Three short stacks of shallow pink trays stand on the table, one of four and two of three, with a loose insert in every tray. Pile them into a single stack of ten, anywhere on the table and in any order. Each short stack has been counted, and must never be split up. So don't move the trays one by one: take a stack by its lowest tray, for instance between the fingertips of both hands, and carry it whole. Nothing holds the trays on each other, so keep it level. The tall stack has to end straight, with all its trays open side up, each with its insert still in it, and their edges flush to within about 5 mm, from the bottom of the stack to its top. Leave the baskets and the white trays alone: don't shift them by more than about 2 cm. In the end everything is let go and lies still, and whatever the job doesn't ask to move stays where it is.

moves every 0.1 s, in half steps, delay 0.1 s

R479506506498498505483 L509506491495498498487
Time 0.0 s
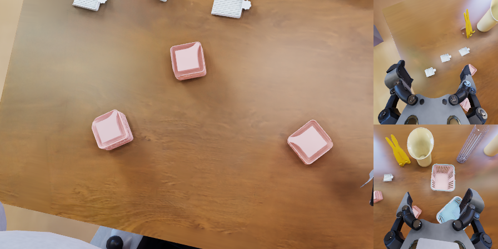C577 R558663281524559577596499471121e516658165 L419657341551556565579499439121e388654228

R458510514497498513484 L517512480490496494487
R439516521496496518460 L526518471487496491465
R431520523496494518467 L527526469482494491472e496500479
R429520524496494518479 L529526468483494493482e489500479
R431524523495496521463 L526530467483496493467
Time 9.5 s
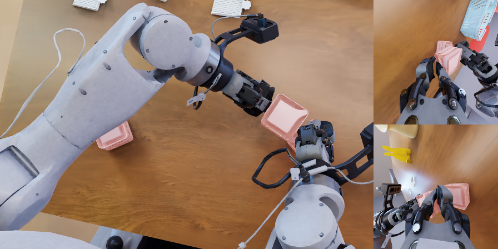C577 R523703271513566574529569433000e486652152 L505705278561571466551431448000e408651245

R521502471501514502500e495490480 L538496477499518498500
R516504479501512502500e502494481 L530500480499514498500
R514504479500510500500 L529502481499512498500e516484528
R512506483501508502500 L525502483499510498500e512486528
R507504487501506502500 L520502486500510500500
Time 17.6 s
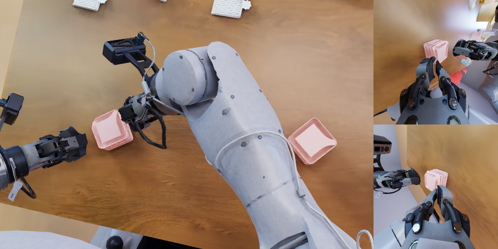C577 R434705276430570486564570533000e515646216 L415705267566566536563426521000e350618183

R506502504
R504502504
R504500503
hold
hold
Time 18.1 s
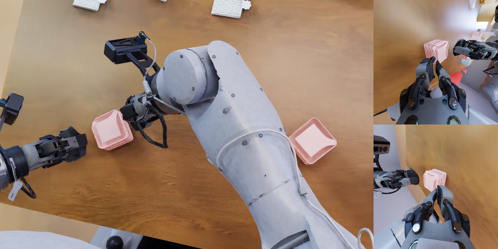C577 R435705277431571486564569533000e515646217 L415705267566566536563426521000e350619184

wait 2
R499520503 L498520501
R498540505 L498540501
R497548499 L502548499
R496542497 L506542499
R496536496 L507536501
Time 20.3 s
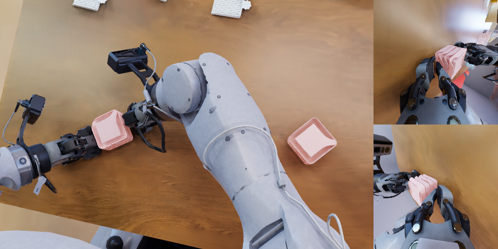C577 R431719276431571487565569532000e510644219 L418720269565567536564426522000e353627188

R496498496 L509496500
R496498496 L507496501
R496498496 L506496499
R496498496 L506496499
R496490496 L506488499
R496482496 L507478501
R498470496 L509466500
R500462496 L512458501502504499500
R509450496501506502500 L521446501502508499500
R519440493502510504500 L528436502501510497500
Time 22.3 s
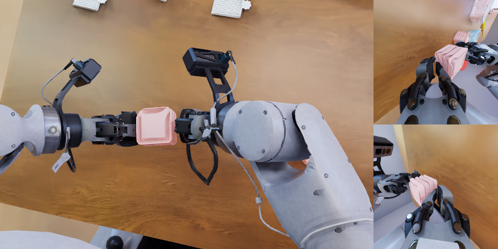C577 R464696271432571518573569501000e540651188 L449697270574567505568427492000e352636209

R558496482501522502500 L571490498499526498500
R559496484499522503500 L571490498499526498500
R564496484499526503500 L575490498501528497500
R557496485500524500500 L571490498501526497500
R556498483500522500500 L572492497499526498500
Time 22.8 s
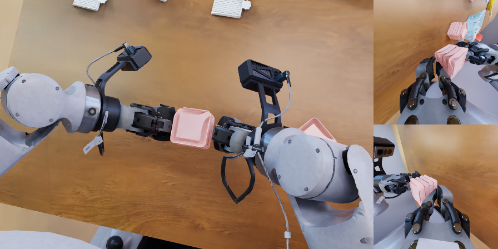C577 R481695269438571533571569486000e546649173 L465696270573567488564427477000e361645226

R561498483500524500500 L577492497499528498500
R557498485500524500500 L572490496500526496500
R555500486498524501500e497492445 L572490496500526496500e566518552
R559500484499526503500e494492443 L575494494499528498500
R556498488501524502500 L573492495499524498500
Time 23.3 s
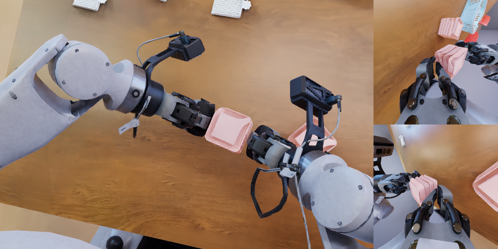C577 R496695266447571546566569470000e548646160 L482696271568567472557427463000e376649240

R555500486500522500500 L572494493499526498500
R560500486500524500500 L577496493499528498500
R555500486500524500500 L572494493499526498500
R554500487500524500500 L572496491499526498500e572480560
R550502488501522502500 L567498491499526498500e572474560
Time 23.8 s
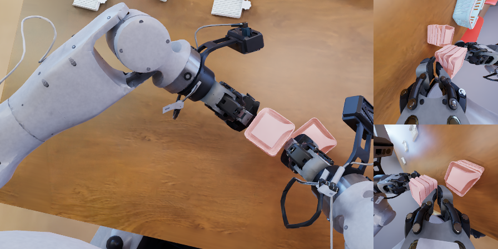C577 R511695263458571557558569456000e547643150 L499696271561567458548426452000e394648253

R545502491501518502500 L561498492499522498500
R531500491500514500500 L545498491497516499500
R524502495500510500500e483502484 L538500490497512499500
R521502496501508502500e482504487 L531502491500512500500
R517504498501510502500 L527502491500510500500e531478527
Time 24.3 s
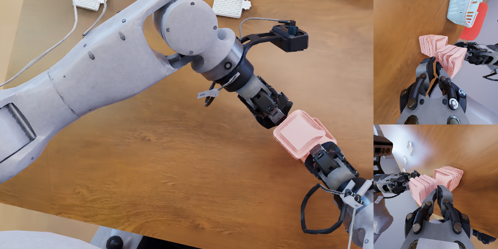C577 R520696261466571561552569450000e545642144 L509697271555567450541426446000e408643262

R513504498501508502500 L524502490497508499500e524478526
R508502498 L518502491499508498500
R509500500501504502500 L519500493500508500500
R511502499500506500500 L520500490500506500500
R511502499 L520498490499506498500
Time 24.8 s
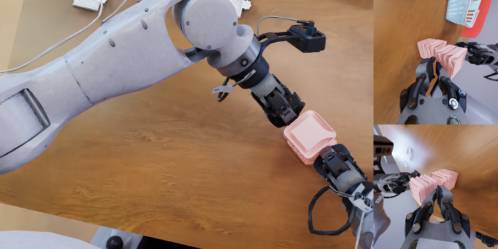C577 R524697261469571563549569446000e543642142 L513698271552567448538427444000e414639266

R508502498503504501500 L518500491497506499500
R504500500 L512498492e513486512
L506496490e503492510
R496498502 L503496492
R496498502 L504496491
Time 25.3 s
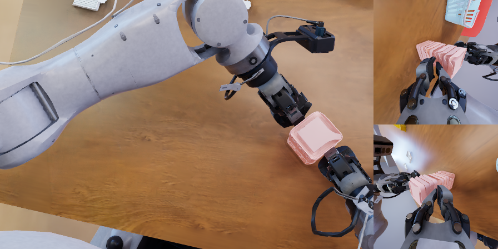C577 R525698260470571564548569446000e542642141 L515698271551567446537426444000e417637267

R496498502 L504496491
R496498502 L504496491
R496496502 L504496491
R496496502 L504496491
R497502499 L504502489
R497508499 L503508487
R497508499 L503508487
R497508499 L503508487
R497510499 L504508489
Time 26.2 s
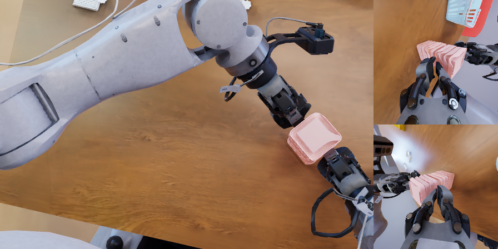C577 R525699260470571564548569446000e542642141 L515700271551567446537426443000e417637267

R497510499 L504510489
R497510499 L504508489
R498506501 L504504489e496496506
L504502491e496496506
R496500502 L502500490
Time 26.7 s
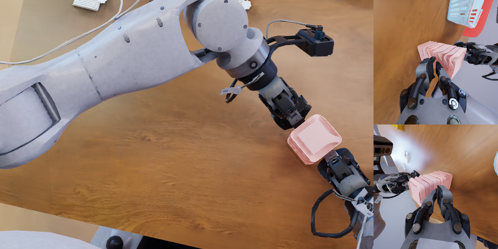C577 R525701260470571564548569446000e542642141 L515702271551567446537426443000e417637267

R496498502 L502500490
R496498502 L502500490
R496498502 L503500492
R496498502 L503498492
R496498502 L502498490
R500500500 L498500496
R504500498 L495500503
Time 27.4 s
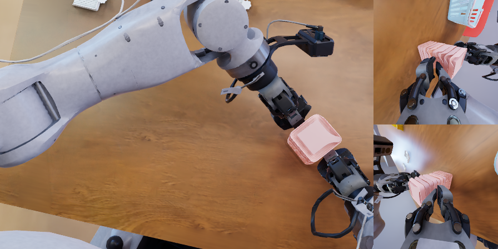C577 R525701260470571564548569446000e542642141 L515702271551567446537426443000e417636268

R511498495 L491498509
R517498489 L489496514
R521488471 L479488529
R521478454 L468478538
R524468441497498499540 L463466547502498499540
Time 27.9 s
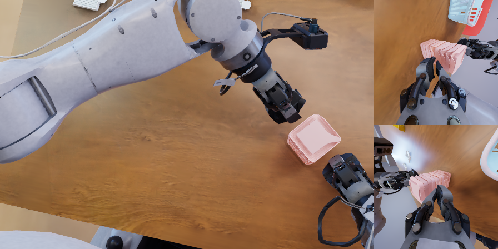C577 R528699256469570565547570447000e542639138 L512700274551567445537426444000e415635270

R526464436497498499540 L464458549502498499540
R525462443498500496540 L467456546500500500540e468476534
R522464446498500496540 L470458542500500500540e470472535
R513478467499500498540 L479478524503502501540
R507494487499500498540e490496489 L492494506500500500540
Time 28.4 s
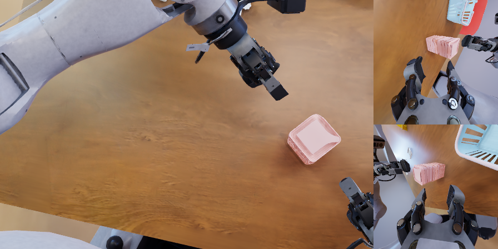C577 R533689243470570564548569447070e542628126 L503690286552567446537426444071e408631276

R501500497500500500540 L498502496500500500540
R503498501500502500537 L498502496500500500536
R505500502500500500523 L497502499500500500522
R505500502500500500509 L497504499498500501509
R504500500
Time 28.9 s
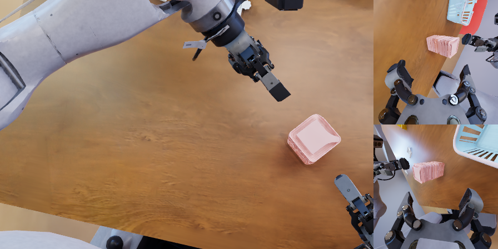C577 R533689242469570564548570447120e541628125 L503690286552566446537426444120e407631276

hold
hold
hold
hold
hold
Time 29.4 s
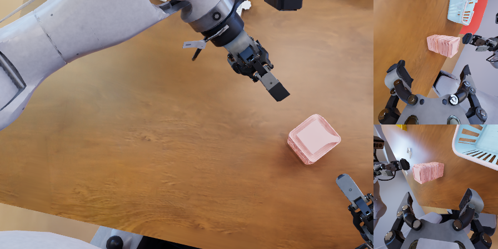C577 R533689242469571564548569446120e541628125 L503690285552566446537426444120e407631276

hold
hold
hold
hold
hold
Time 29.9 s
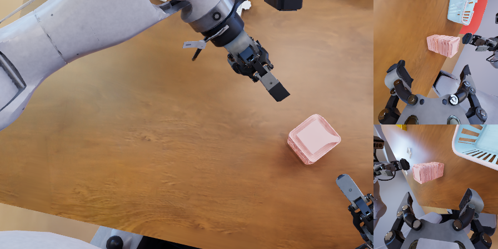C577 R533689242469571564548569446120e541628125 L503690285551566446537426444120e407631276

hold
hold
hold
hold
hold
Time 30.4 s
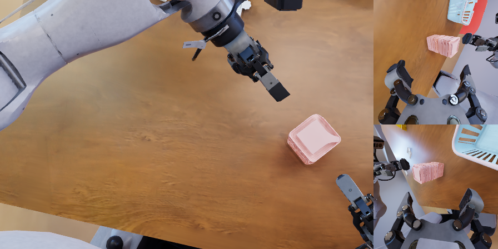C577 R533689242469571564548569446120e541628125 L503690285552566446537426444120e407631276

done
